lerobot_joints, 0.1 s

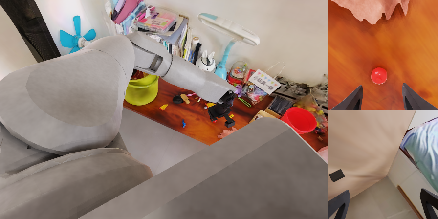R joints -6 -6 3 49 1 -1 -1, 601 -285 -113, 80 -6 -60, 2 -99 13, 89. L joints 44 54 -80 -82 -8 22 56, 519 329 49, 0 -4 -100, -100 8 0, 49. Torso joints -154. Base. Head 63 59. Camera 77 82 857, 23 46 -86, 89 -46 -1
{"right_j1.pos": -5.7, "right_j2.pos": -5.9, "right_j3.pos": 2.6, "right_j4.pos": 48.8, "right_j5.pos": 0.6, "right_j6.pos": -1.3, "right_j7.pos": -1.2, "right_grip.pos": 99, "left_j1.pos": 44.3, "left_j2.pos": 54.1, "left_j3.pos": -80.0, "left_j4.pos": -81.5, "left_j5.pos": -7.6, "left_j6.pos": 22.0, "left_j7.pos": 55.6, "left_grip.pos": 55, "t1.pos": -154.2, "forward.pos": 0.0, "left.pos": 0.0, "turn_left.pos": 0.0, "pan.pos": 62.6, "tilt.pos": 59.0}

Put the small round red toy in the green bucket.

{"right_j1.pos": -5.7, "right_j2.pos": -5.9, "right_j3.pos": 2.6, "right_j4.pos": 48.8, "right_j5.pos": 0.6, "right_j6.pos": -1.3, "right_j7.pos": -1.2, "right_grip.pos": 99, "left_j1.pos": 44.3, "left_j2.pos": 54.0, "left_j3.pos": -80.0, "left_j4.pos": -81.2, "left_j5.pos": -7.6, "left_j6.pos": 22.0, "left_j7.pos": 55.6, "left_grip.pos": 56, "t1.pos": -154.2, "forward.pos": 0.0, "left.pos": 0.0, "turn_left.pos": 0.0, "pan.pos": 62.6, "tilt.pos": 59.0}
